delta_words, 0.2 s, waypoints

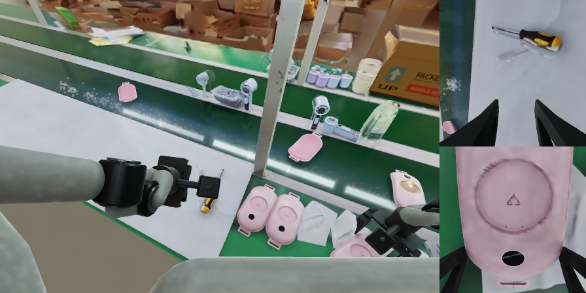R 412 608 219, -22 97 -13, -49 1 87, 89. L -90 448 315, 20 82 54, -15 57 -81, 34. Base. Camera 630, 0 71 70, 100 0 0

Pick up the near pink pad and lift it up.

R down 6 near 2 tipaway 0 open 1 L right 0 tipaway 0 open 1 B500500500
